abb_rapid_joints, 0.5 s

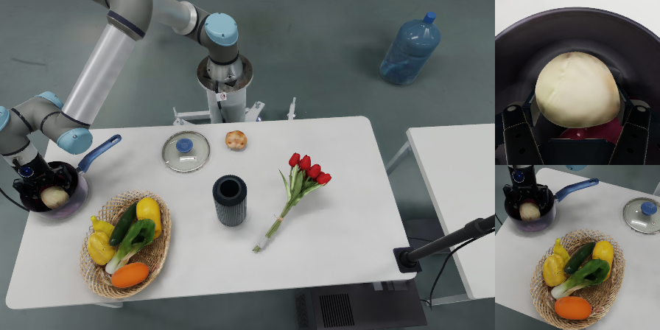R joints 78 -134 -75 -50 105 -56, 750 -225 47, 22 22 -95, 71 -70 0, 72. Camera 855 470 960, -44 -18 -88, -40 91 1
MoveAbsJ [78.0,-133.8,-75.2,-49.9,105.5,-56.1], vmax, fine, tool0;
g_MoveTo 71.7;

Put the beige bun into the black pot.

MoveAbsJ [77.9,-133.7,-75.3,-50.0,105.4,-56.2], vmax, fine, tool0;
g_MoveTo 82.1;
